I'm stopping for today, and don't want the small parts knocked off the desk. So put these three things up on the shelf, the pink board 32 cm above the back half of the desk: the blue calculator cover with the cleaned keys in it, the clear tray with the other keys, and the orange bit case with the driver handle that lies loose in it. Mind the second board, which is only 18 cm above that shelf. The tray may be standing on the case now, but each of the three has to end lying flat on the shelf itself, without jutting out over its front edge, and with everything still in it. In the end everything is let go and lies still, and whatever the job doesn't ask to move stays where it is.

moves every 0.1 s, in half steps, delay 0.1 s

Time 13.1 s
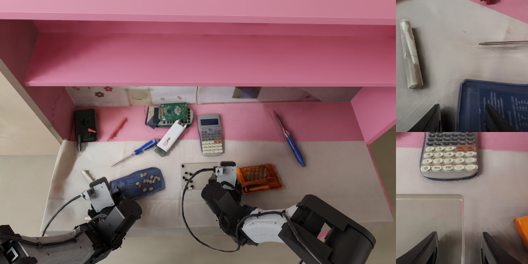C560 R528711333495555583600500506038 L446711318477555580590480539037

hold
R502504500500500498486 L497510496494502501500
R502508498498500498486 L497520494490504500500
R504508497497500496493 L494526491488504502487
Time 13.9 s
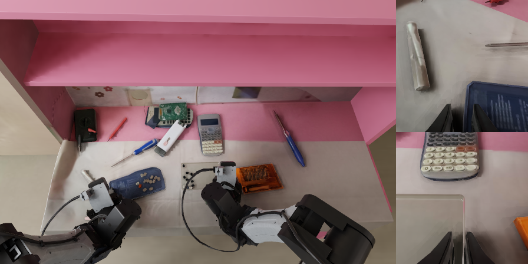C560 R528711333495555584600500505008 L444711318474554580589482541016

R505510495495500497500 L500528488486506500500
R503510495 L500526488486506502500
R503510495 L500526488486506502500
R503510495495500497496 L500526488486506500488
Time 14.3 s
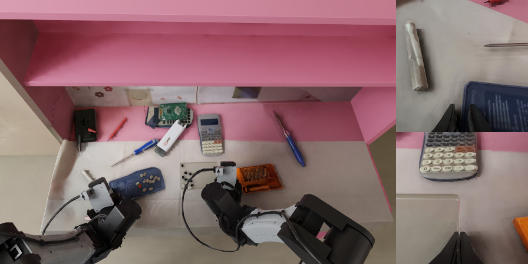C560 R528711333496555584600500505002 L444711319475554580589481541012

R503510495 L500526488486506502488
R503510495 L498526488486506502494
R503508495 L498528488486506502494
R503510495 L498528486486506502495
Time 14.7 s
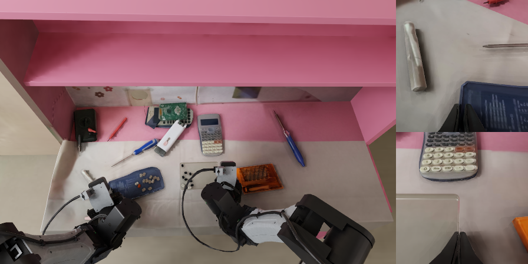C560 R528711333496555584600500505002 L445711319475554581589481541006

R500486498 L500506490491506495495
R500466500 L503486491494506487495
R498440502500498500498 L506460497499506480495
R492418510505496503499 L509442505506506477495
R489392518507496507499 L511416516508506478495
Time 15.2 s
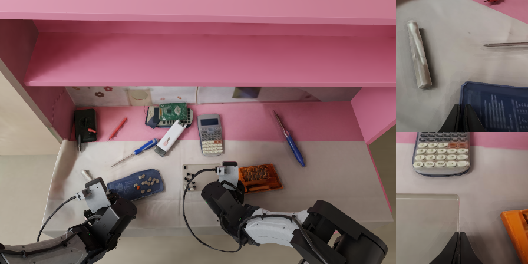C560 R530709331499559581600495504002 L444708317479556580589477539005

R484366527512498512499 L506404521507508483495
R483344533515498514499 L508378535508510486495
R489338532513500514499 L514356546510514488495
R493336532512500512499 L512348547509516492495
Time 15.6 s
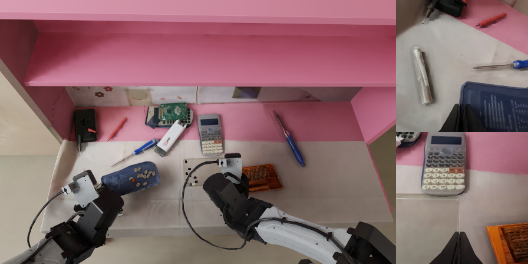C560 R531694331500559580600494505002 L442695319483557581588471538005

R495334531513500514499 L510348543507518495495
R497334529513500514499 L509348541507518495495
R501334526512500512499 L507346541507520495495
R502334524512500512499 L507344539509520494495
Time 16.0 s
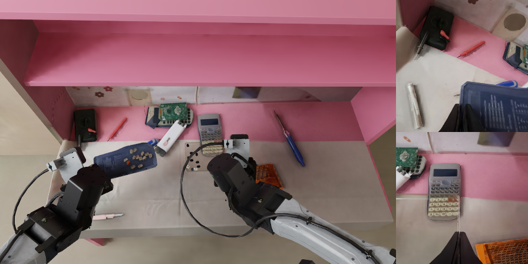C560 R531673334501559581600494503002 L441674325487557581589470535005

R506334521514500512499 L505342538510520496495
R508334521514500512499 L504346536508520497495
R509334519512500512499 L504350536506520499495
R511336518512500510499 L504352534506520497495
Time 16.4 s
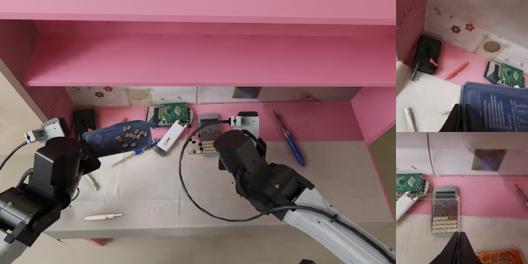C560 R533652337501557582600495502002 L439651330492555583590468530005

R509344519510500508499 L504350532508522497495
R509352519509498507499 L504348532510522496495
R509352517510498508499 L504350532510522498495
R508394511507498507499 L508396521508518499495
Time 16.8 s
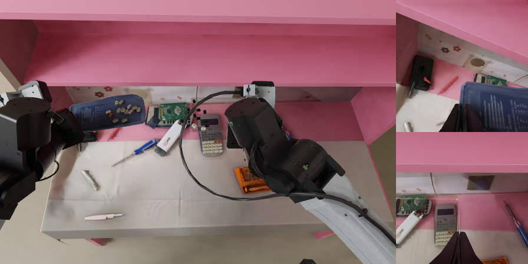C560 R534629339502556583600496500002 L438630336497555583591468524005

R503436508507498507499 L510440510506514499495
R503470504505498505499 L510474498502510500495
R504478501 L508478499504508497495
R506476501505498505499 L504474499506506497495
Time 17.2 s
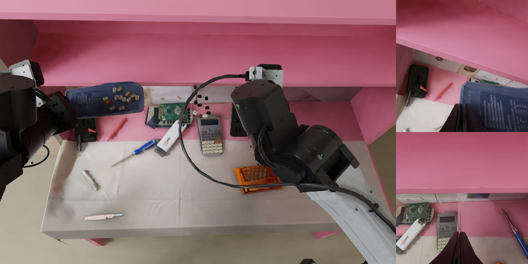C560 R534622340501554584600497500002 L438623338501555584593468520005

R506476499505498505499 L504474499506506497496
R506476499505498505499 L504474499506506497496
R506476499505498505499 L504472499506504497496
R506476499505498505499 L502472500506504499496
R506476499505498505499 L502474500506504499496
R506476499505498505499 L504474497506504497496
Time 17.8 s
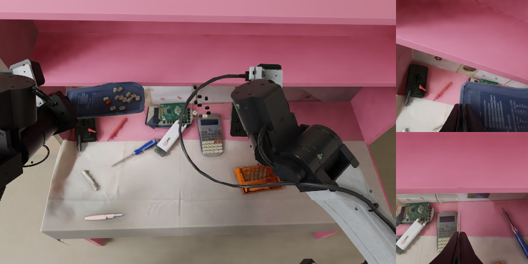C560 R534622340501555584600497500002 L438623338501555584593468520005

R504476499505498505499 L504474497506504497496
R504480497 L504474497506506497496
R504482497 L504474497506506497496
R504482497 L504474497506504497496
